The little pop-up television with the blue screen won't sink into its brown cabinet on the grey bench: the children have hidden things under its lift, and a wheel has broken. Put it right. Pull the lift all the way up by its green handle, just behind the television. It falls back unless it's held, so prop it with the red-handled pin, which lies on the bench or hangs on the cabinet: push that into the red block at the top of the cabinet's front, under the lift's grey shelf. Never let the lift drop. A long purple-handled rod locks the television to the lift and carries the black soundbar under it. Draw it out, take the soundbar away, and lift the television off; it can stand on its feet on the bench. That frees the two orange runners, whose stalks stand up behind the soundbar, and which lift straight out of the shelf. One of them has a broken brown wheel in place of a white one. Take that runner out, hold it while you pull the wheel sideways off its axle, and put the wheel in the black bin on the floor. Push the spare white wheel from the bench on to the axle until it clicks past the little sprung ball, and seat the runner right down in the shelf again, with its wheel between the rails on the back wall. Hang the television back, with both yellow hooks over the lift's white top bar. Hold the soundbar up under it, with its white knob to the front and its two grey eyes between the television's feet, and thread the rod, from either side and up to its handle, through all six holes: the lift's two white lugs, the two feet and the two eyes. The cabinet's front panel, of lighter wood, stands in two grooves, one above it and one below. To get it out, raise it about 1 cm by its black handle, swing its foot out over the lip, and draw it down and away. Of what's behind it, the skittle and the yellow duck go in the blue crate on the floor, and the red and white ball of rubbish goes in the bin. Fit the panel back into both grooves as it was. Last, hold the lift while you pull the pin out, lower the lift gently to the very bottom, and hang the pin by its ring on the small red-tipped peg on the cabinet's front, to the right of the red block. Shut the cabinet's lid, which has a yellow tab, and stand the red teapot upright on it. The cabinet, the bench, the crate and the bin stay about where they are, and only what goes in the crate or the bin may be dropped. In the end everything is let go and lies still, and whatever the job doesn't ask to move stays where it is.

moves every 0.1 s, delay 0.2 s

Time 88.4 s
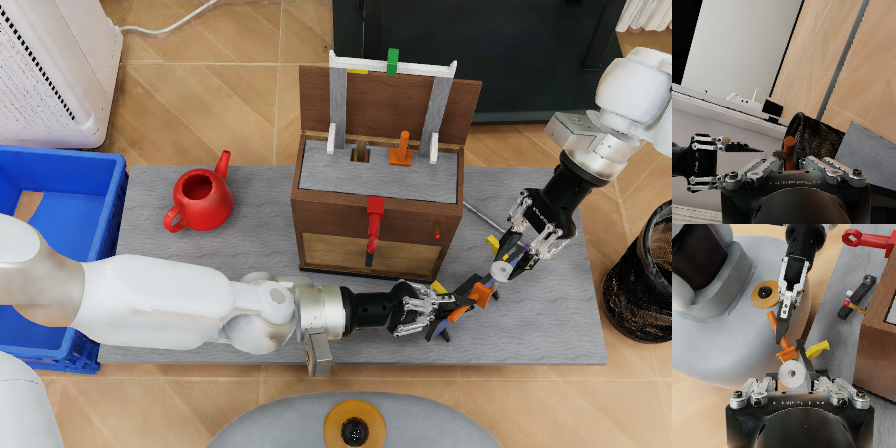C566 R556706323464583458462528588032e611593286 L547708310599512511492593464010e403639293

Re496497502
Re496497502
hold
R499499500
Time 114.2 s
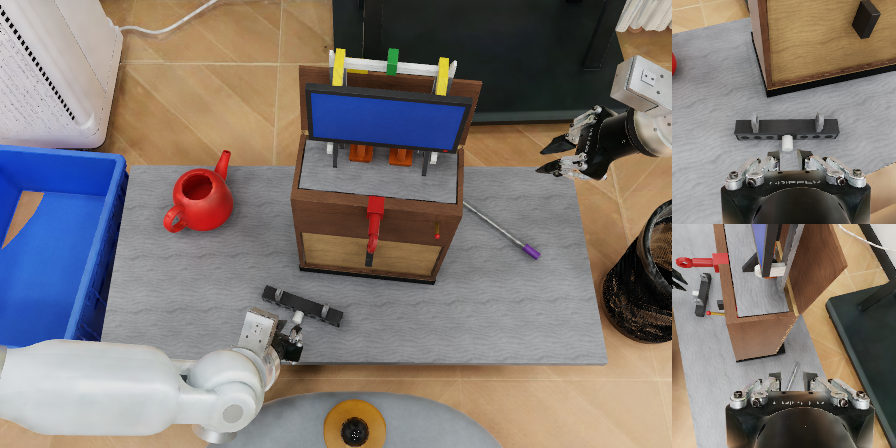C566 R569685354468590529533482593025e623576258 L476756318517582554595501468021e384647271

R515537497499504503500e513525503
R515538496498504503500e513526503
R513536498499505504500
R512536498499505504500
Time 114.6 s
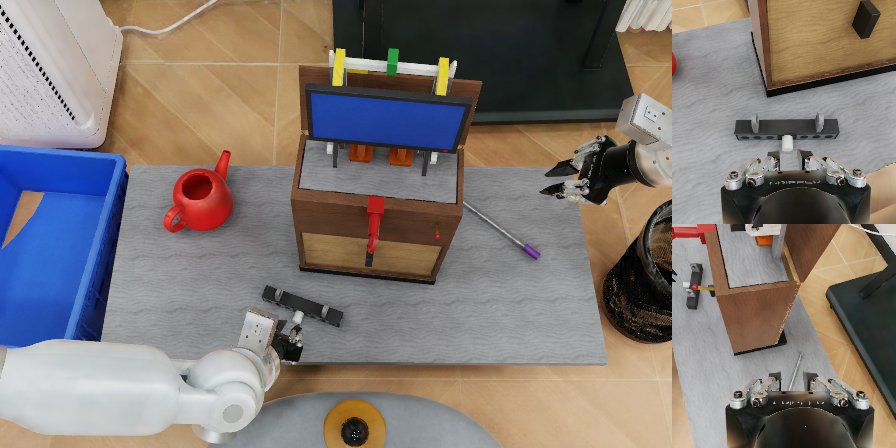C566 R575699353467589530538484591025e627584260 L476756318517582554595501468021e384647271

R512537497498505504500
R512537497498505504500
R513537497498505504500
R513538496498505504500
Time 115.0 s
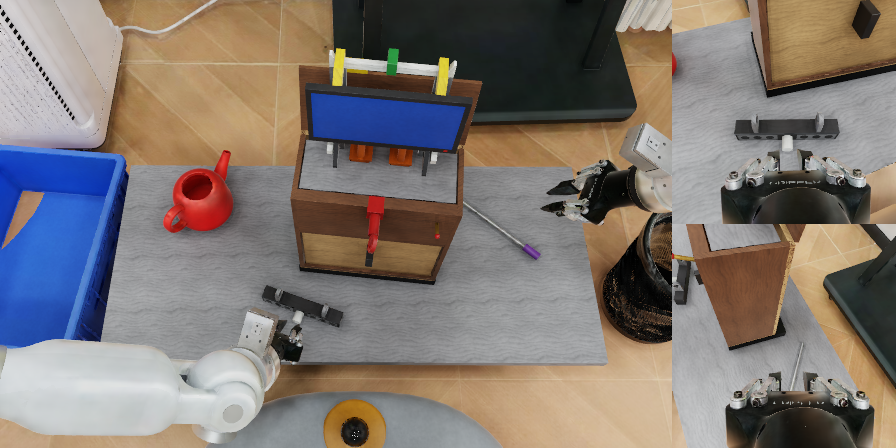C566 R579713353464588532545487588025e629592263 L476756318517582554595501468021e384647271

R513538497498505503500e506527504
R513538497498505503500e506528504
R512537498499506504500
R512537497499506504500
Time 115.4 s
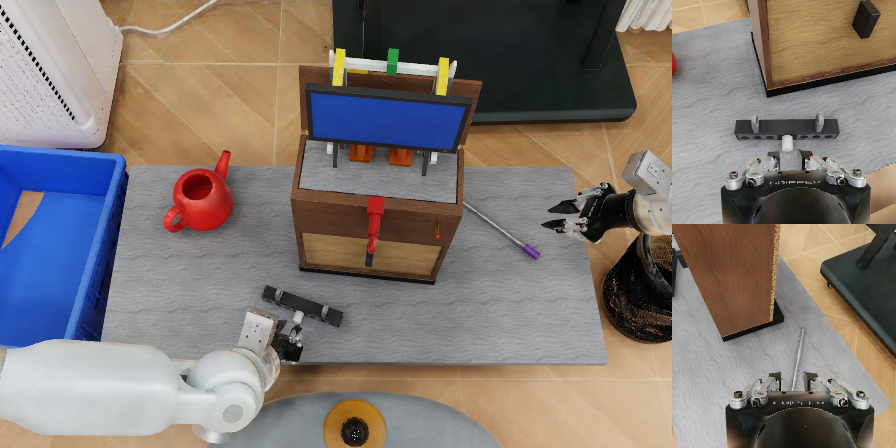C566 R584727353462586533551490585025e630601266 L476756318517582554595501468021e384647271

R513538495498505504500
R513537496498505504500
R512535497498505503500
R510530497498504502500
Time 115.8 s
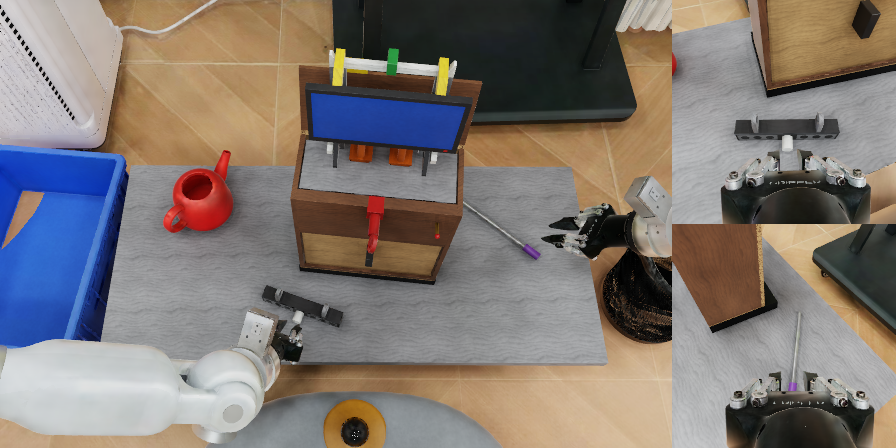C566 R588741353459584535558495581025e630610269 L476756318517582554595501468021e384647271

R508524497499503502500e500520502
R505514498e502513499
R504511497
R504511499499501501500
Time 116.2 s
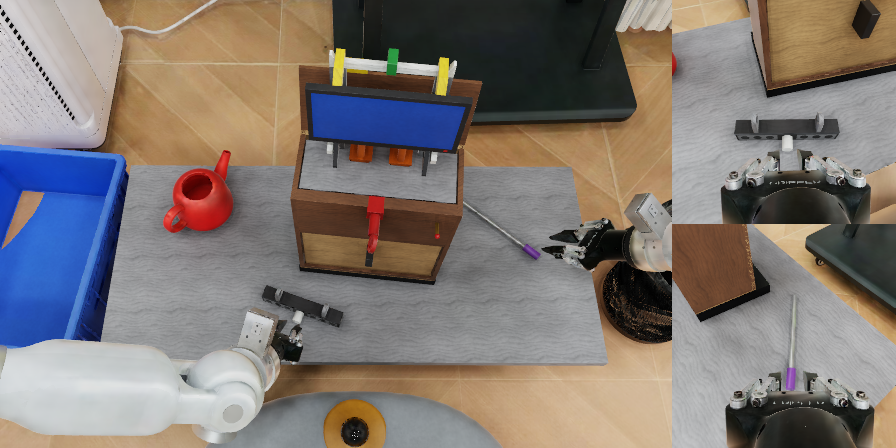C566 R591751352459584536562497578025e629616272 L476756318517582554595501468021e384647271

R503512498499502502500
R502510498
R502509498
R502508499500501501500
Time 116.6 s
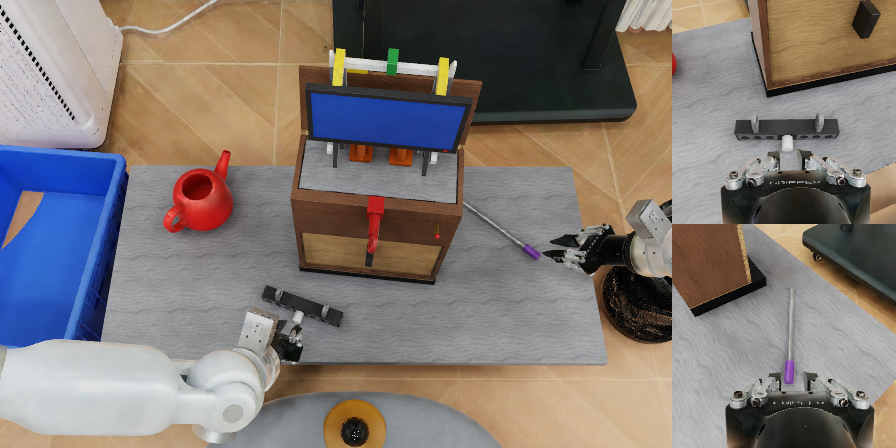C566 R593755352458583536563498577025e629620272 L476756318517582554595501468021e384647271

R502507499
R502508498499501501500
R500505499
R500502498
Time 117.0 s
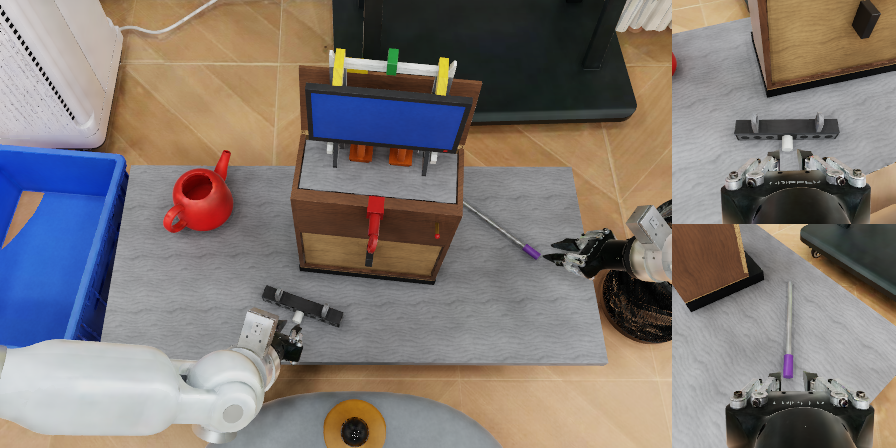C566 R594757352458583537564499576025e628622273 L476756318517582554595501468021e384647271

hold
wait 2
R495507501500501500500 L501507505501500500506
R492512503500502500500 L502512508501500500506
R490513502499502501500 L501513508500500501505
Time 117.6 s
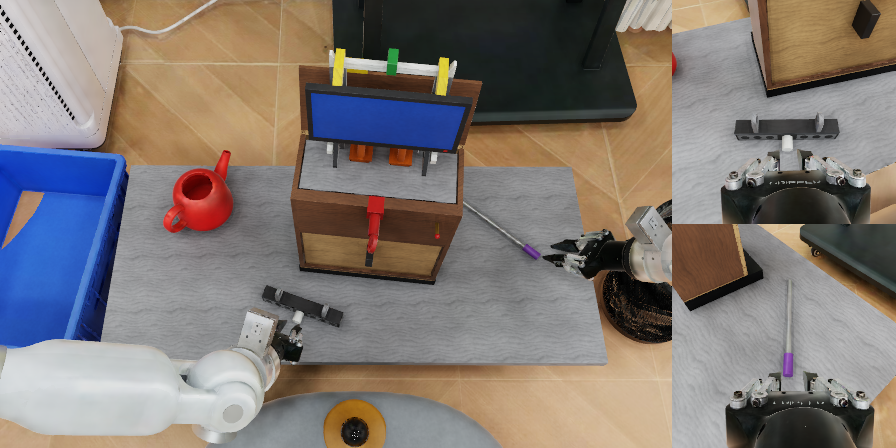C566 R594758352458583537565499576025e628623274 L477757319518582555595501468023e384647272

R493511502 L501510507
R496508502 L501507505
R496506503 L501507503
R496506503 L501507503
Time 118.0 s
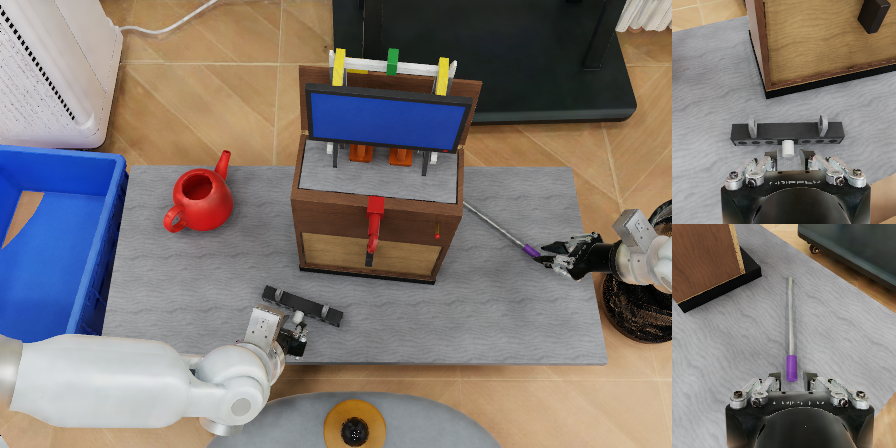C566 R590763353458583537566500575025e626626276 L477761322517582555595502468027e387649273

R496507503 L501506504
R497507503 L501506505
R498505503 L501505504
R498503501 L500503502
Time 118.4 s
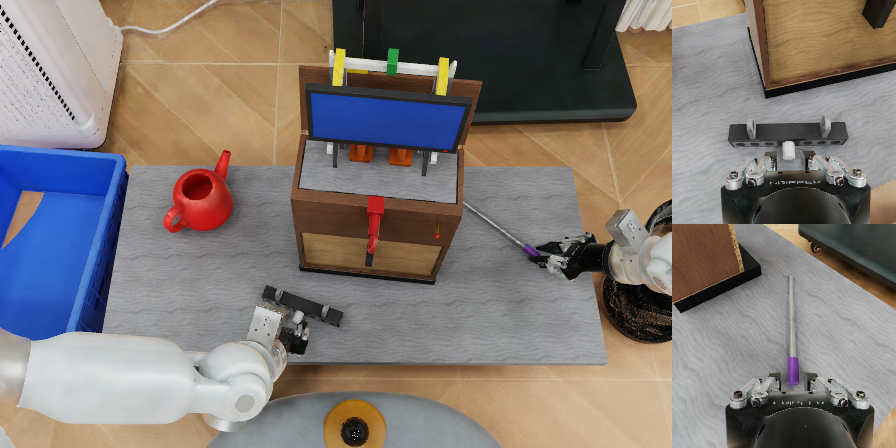C566 R589765354458583537567500575025e624628278 L478763324517582555595502468027e388651274

R499502500 L500502500
R499501501501501500474 L500501500500499499473
R499501501501501500474 L500501500500499500473
R498501499500500500484 L499501500500500500482
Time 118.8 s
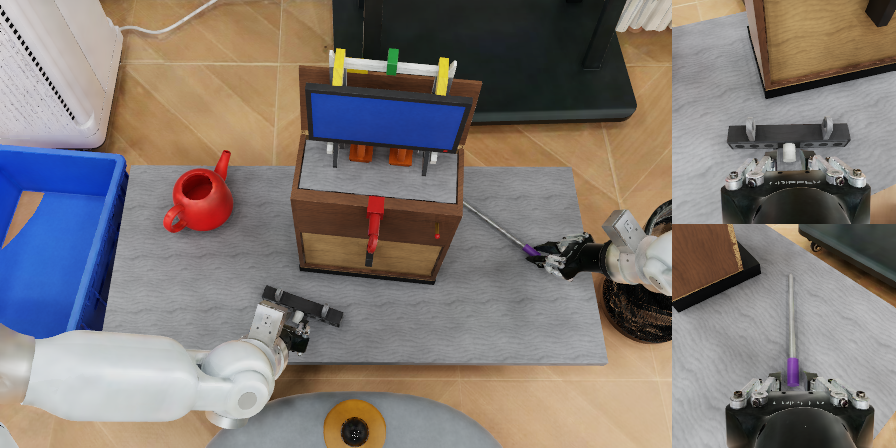C566 R589766355459583538567499574016e624628278 L478764324517582555595501468018e388651275

R499500499499500500487 L499501500500500500486
R500500499499500500487 L499500500500500500486
R500501499500500500487 L499500500500500500486
hold
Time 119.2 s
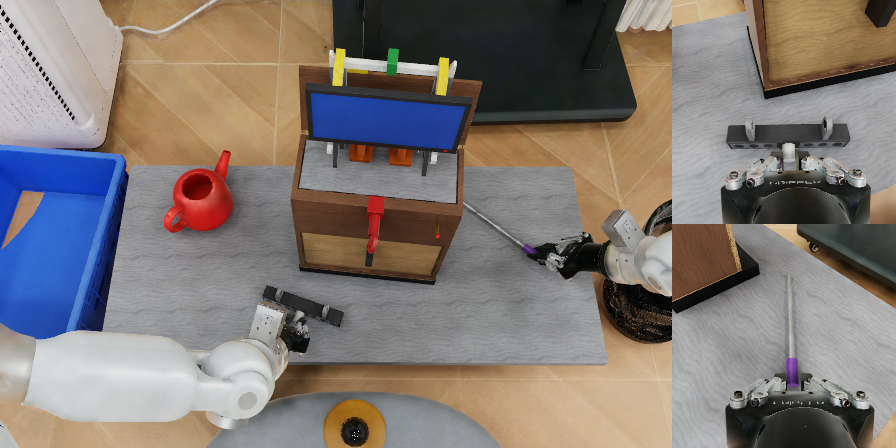C566 R589766355458583537567500574014e624628278 L478764324517582555595501468015e388651275

hold
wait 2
R500485500 L500486500
R501471500 L500471500
R503460503509498498490 L503460504500497497490
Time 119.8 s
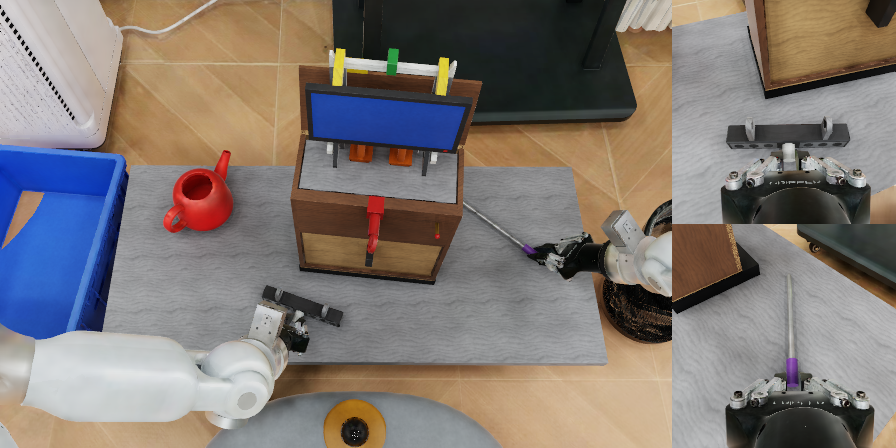C566 R588765354459583537567500574014e625626277 L477763323517582554595502468015e387650274

R503459502516496495490 L504458506500495495490
R501465497516497495490 L503459507500495495490
R499468498514497496490e519491467 L503459507500495495490e487492486
R500470499513497497490e518495467 L503459507500494495490e488494485
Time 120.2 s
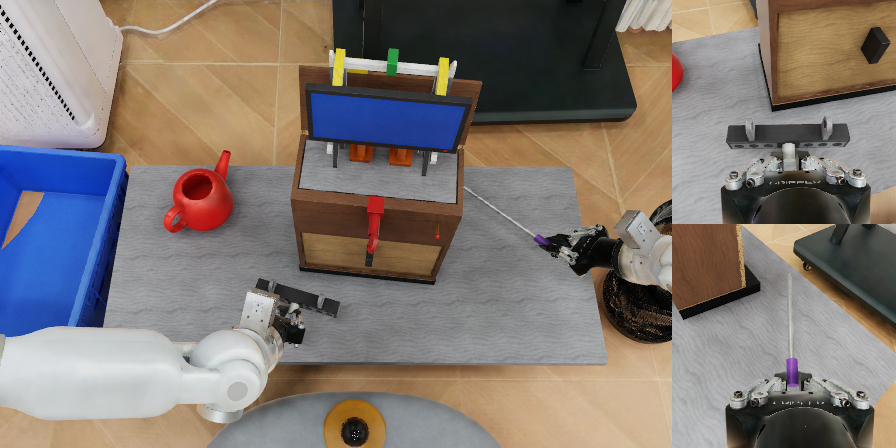C566 R591750355463579550563482575014e631619268 L476749324517582554597497474015e383645271

R502469501514498497490 L503460505499494494490
R501469501514497496490 L504460505499494494490
R501471499513497496490 L502458508500494495490
R502471499514497497490 L503458508501495494490
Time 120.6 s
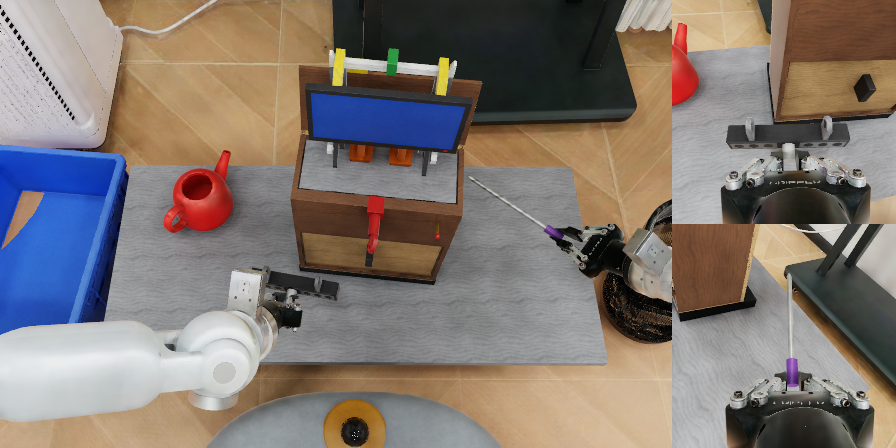C566 R592739354466570562557463573014e637616256 L476735326517583553598490484015e378641267

R502471499514497497490 L502459508501495494490
R503472499513498496490 L501460507500494495490
R502471499513497495490 L502458507500494495490e495496493
R502471499513497495490e508507468 L504458508501494495490e497498494
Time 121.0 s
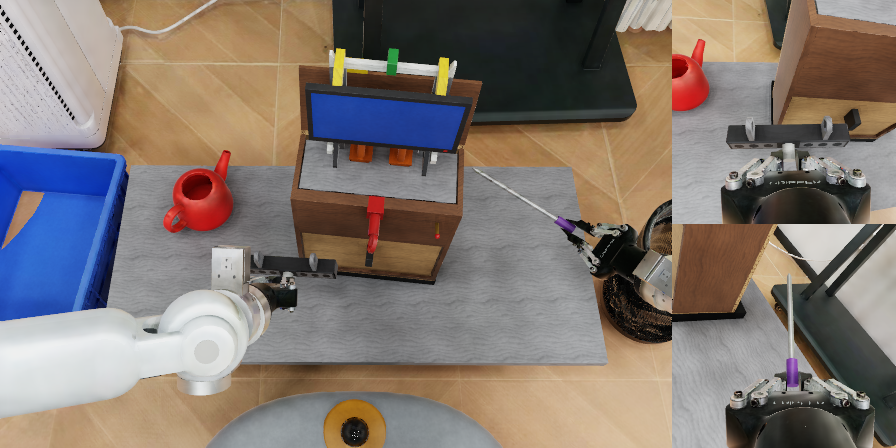C566 R593728354467559573551446567014e641616245 L475720327518583553598483493015e376636264

R503471499513498495490e507508468 L505460506500494495490
R503471499513498495490 L507460505500495495490
R502472498513497495490 L508458508501495496490
R502471499513497495490 L512460507501496497490
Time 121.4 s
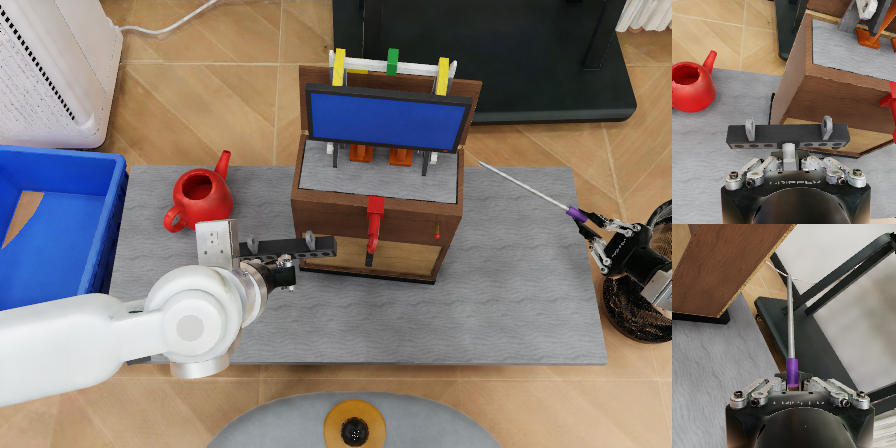C566 R594717353468548582542430558014e643618234 L476706329518583553597477502015e375634264

R502472499513497494490 L516460506501497497490
R501471499513497494490 L517461505501497497490
R500472499513497494490 L519462506501497498490
R498473500513496494490 L525468507501499501490
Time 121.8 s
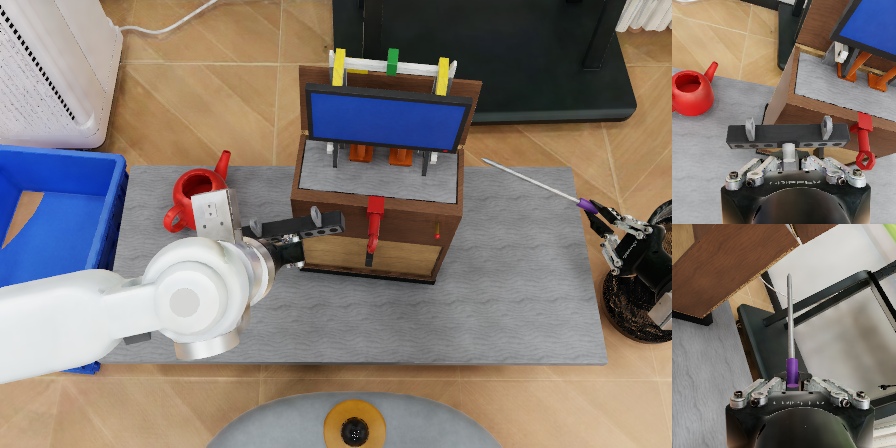C566 R595707352467535588531417545014e644620225 L480692330518583553596474509015e379630270

R496474500513496494490 L529472510502501503490
R495474499513496495490 L533484511503504507490e537477543
R494475499512496495490 L534494513503507510490e543472543
R492476499512495494490 L533505512503509512490
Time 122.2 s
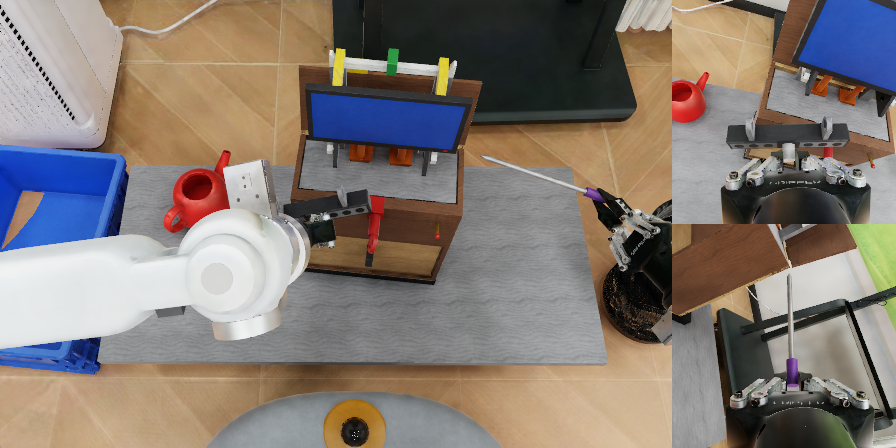C566 R593696352464522591521407530014e644621221 L491682333514583555597478508015e390626284

R490475500512495494490 L531510513503509513490
R489476500512495494490 L529512514502508512490e546477528
R489477500512495494490 L526511517502506511490e542472522
R494486500507497497490 L513505514502503507490
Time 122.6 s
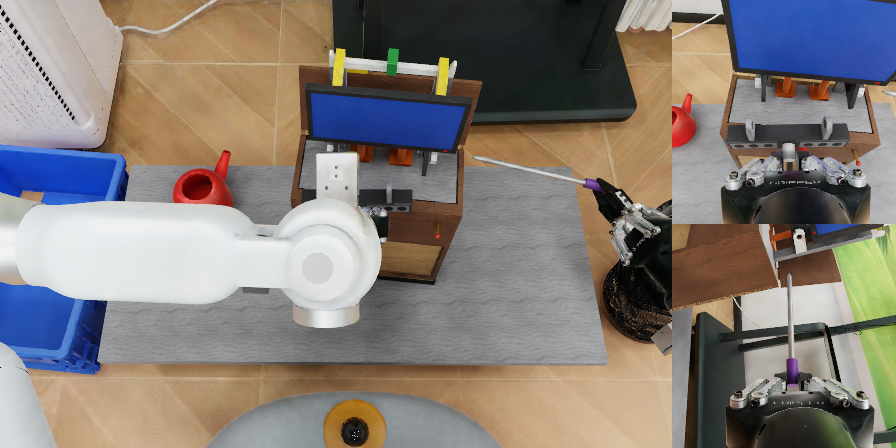C566 R588687351458509590510402515014e644621219 L505686337507583555600495494015e406619297

R493489501505498497490 L505504515
R491489501506497497490 L502503519e504481500
R490488501506497498490 L502503520e505477500
R494494501503498498490 L500499514
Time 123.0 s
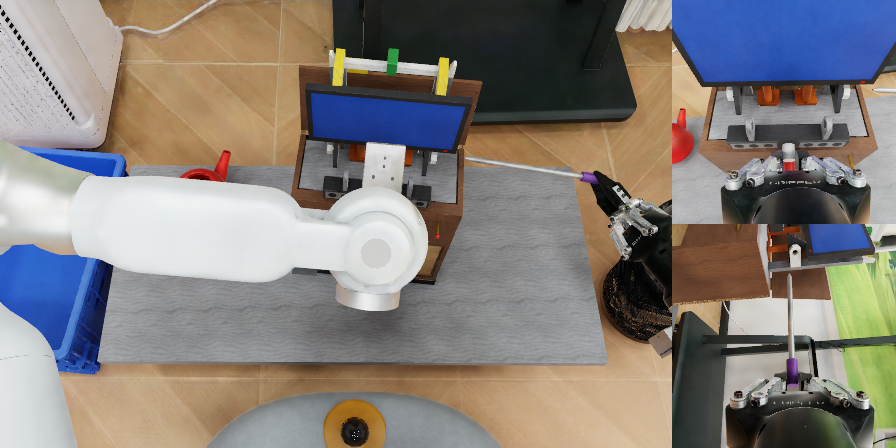C566 R585681351455503589504400505014e644621220 L509689343504583556600501491015e415613301

R495497501 L501499510
R493497501501500499490 L503499509
R493496501 L502498510e503485499
R493496500501499500490 L502498509e504483499
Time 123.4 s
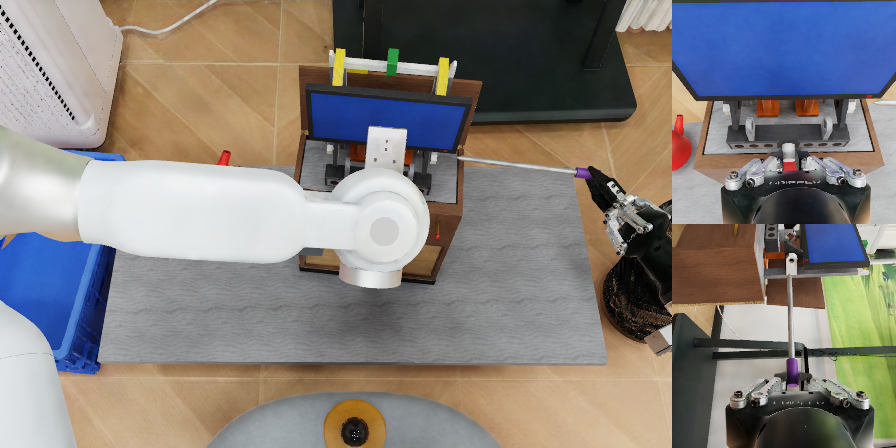C566 R583680351454501589502400502014e644621221 L508689348503582557600502492015e417608301

R494497501 L500496510
R494497501501499499490 L501498508
R494498501 L502499508
R496498501 L502499505
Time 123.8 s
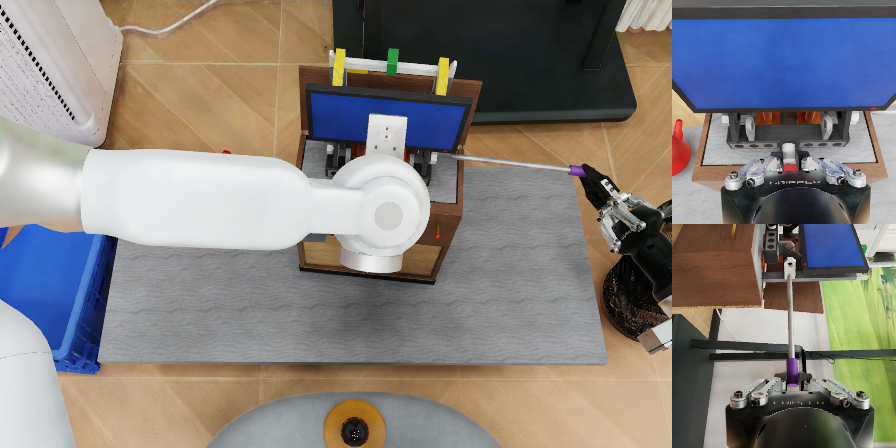C566 R580679351453501588502400501014e644620222 L509689351503582557600502492015e417605301

R498498500 L501499502
L502499500e502494499
L502499500e502494499
L501498501
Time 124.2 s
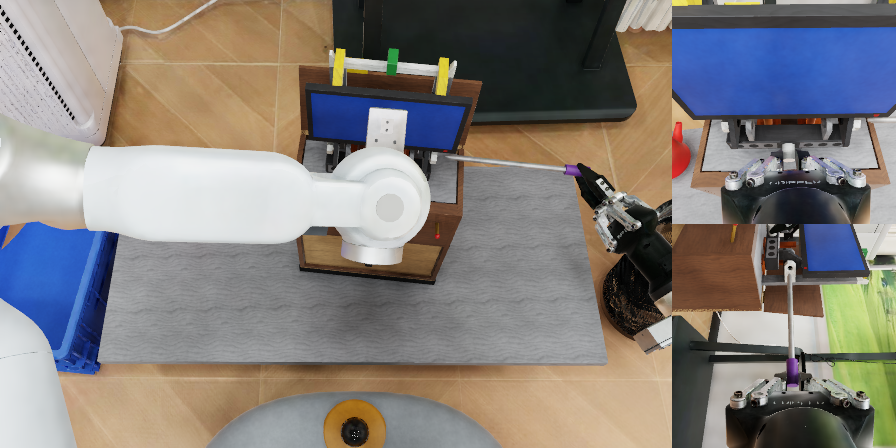C566 R579679351453501588501400501014e644620223 L509689352504582556600501492015e418604301

hold
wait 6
R498501501501499500490 L500500501
R496501501 L500500503
R496503501 L500501503
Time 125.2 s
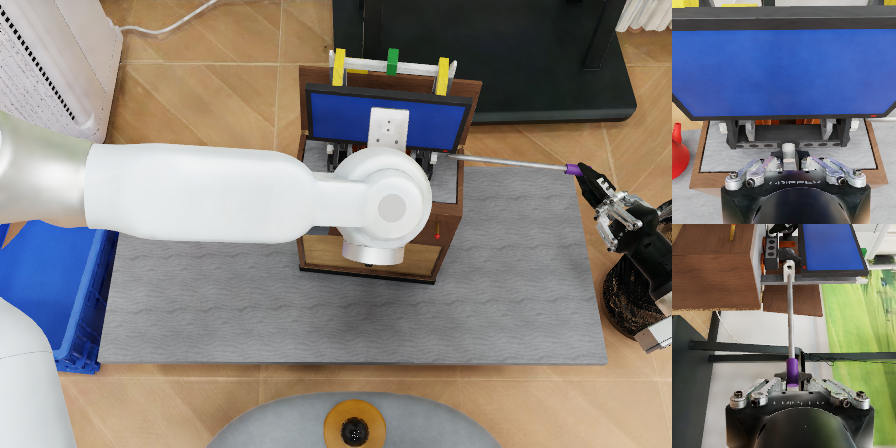C566 R579678351452499588502400500014e644620223 L509688353504582557600501492015e418603301

R497503500500499500490 L500501503501500500490
R494502500 L500501502
R493503501
R493502500
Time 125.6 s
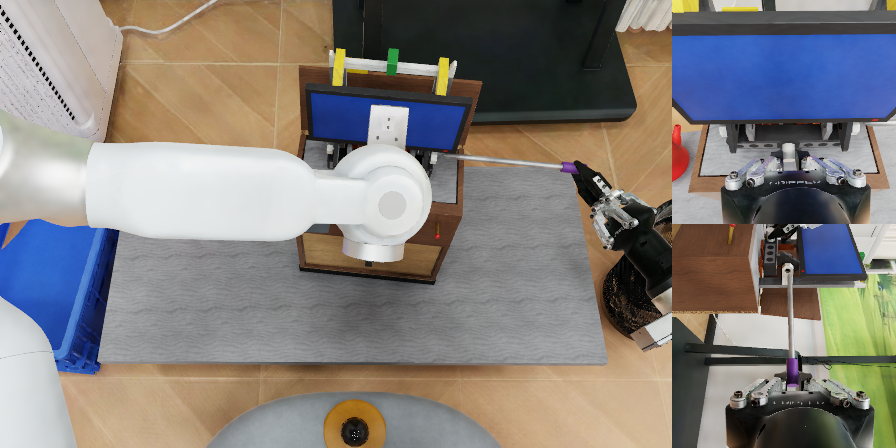C566 R577678352451499587501400499014e644620225 L509688354503582558600501492015e418603301

R492502500
R492502500 Le501495499
R491502500 Le501495499
R492502500
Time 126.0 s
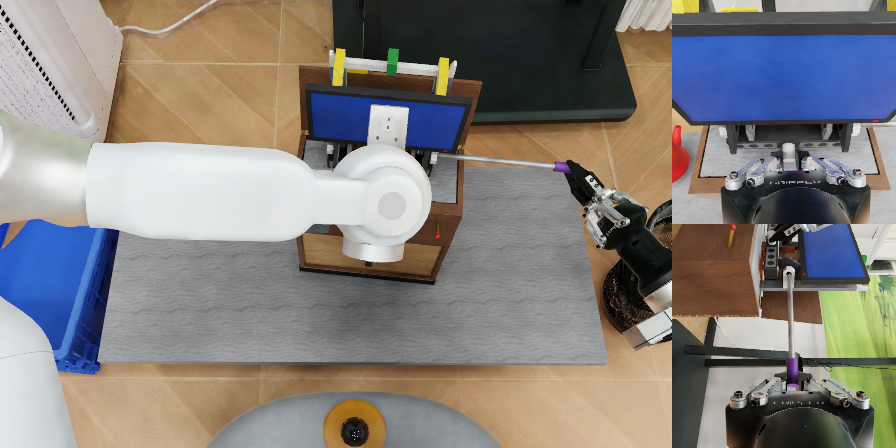C566 R574678352451499587501400499014e644619228 L509689354504582557600501492015e418603301

R492502500
R492502500
R492501500
R492501500
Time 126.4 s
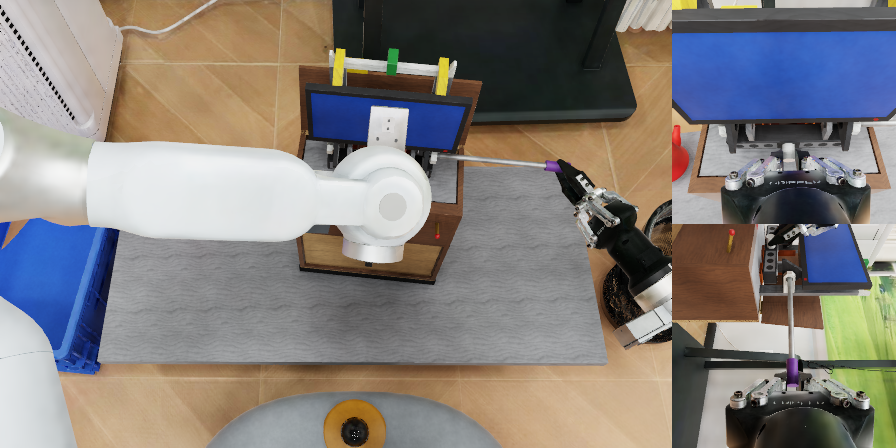C566 R572678353451499587501400499014e644618230 L509689354504582558600502492015e419602301

R492502500
R492502500
R492501500
R492501500
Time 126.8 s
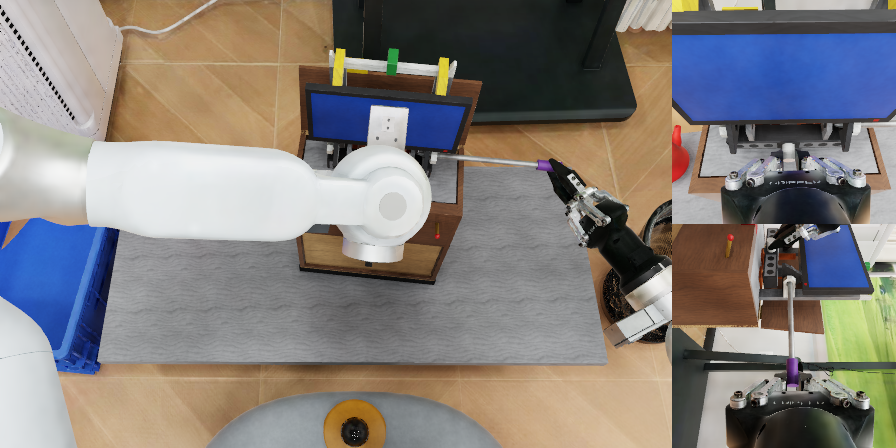C566 R569678353451499587501400499014e644618233 L509689354503582558600502492015e419602301

R492502500
R492502500
R492501500
R491501500
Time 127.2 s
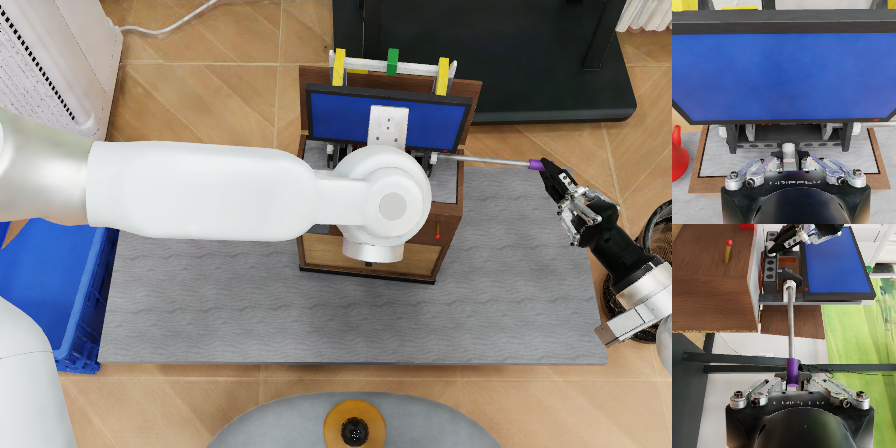C566 R566678353451499587501400500014e643617235 L509689354504582558600501492015e419602301

R491501500
R491501500e500502503
R492500500e500502503
R492501500
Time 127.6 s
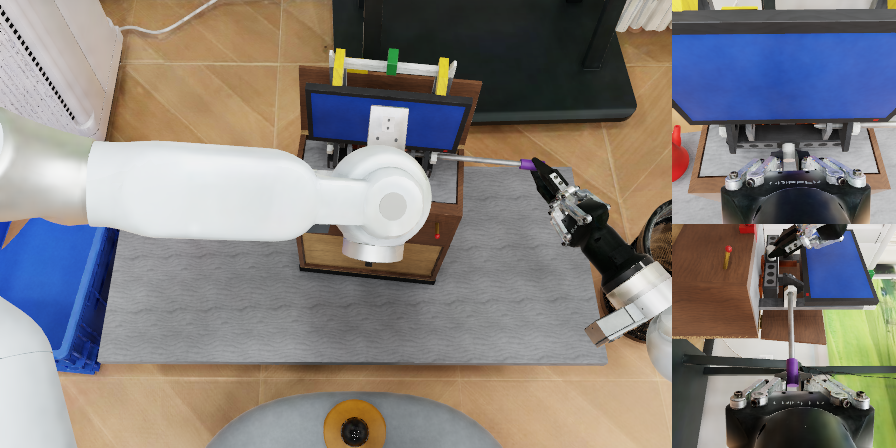C566 R563678353451499587501400500014e643617238 L509689354504582558600501492015e419602301

R492501500
R492501500
R492501500
R491501500
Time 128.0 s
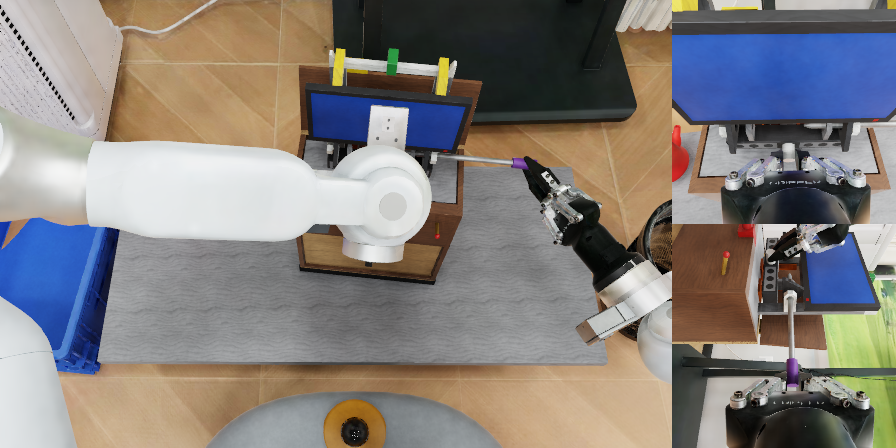C566 R561678354451499587501400500014e642617240 L509689354504582558600501492015e419602301

R491501500
R491501500
R492501501
R492501501
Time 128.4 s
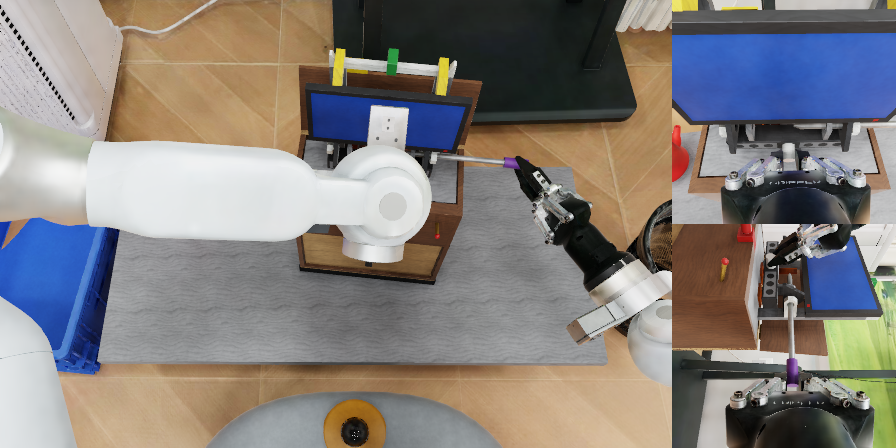C566 R557678354451499587501400500014e642617242 L509689354504582558600501492015e419602301

R492501500
R492501500
R492501500
R491500500
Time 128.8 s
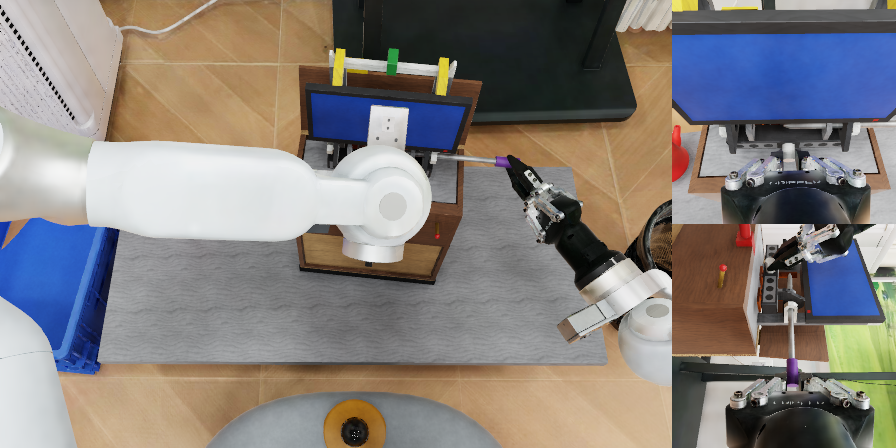C566 R555679354451499587501400500014e641617245 L509689354504582558600501492015e419602301

R492501500
R492501500
R491501500
R491501500
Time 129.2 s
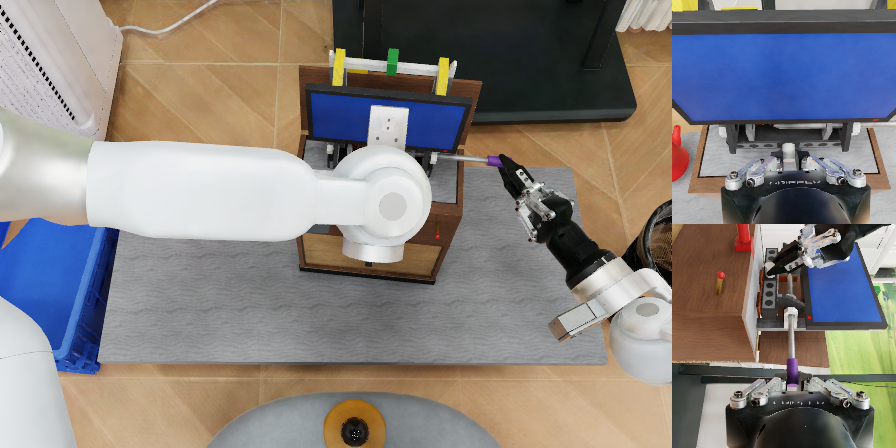C566 R552678355451499587501400500014e641617248 L509689354504582558600501492015e419602301

R492501500e499503503
R492501500e499503503
R492501500
R491501500
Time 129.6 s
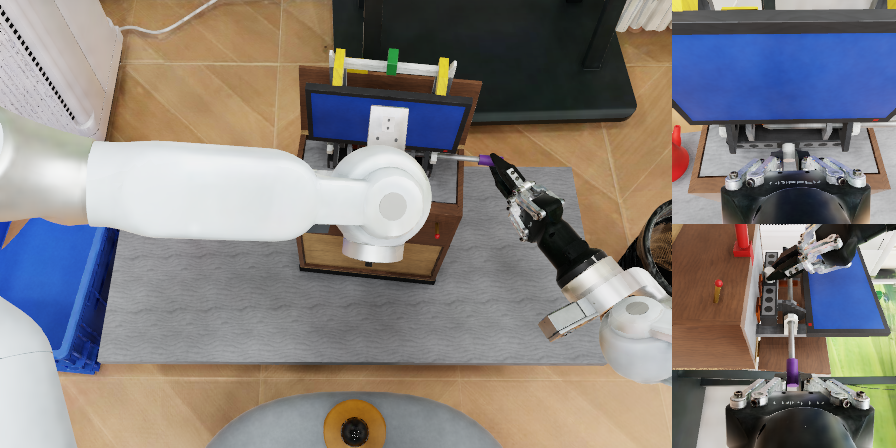C566 R549678355451499587501400500014e640618250 L509689354504582558600501492015e419602301

R492501500
R492501500
R491501501
R491501501
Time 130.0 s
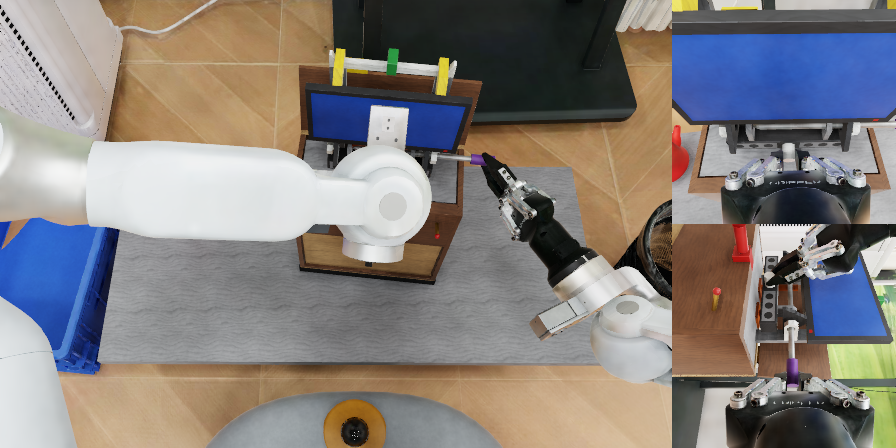C566 R546678355451499587501400500014e639618252 L509689354504582558600501492015e419602301

R492501500
R492501500
R492501500
R491500500
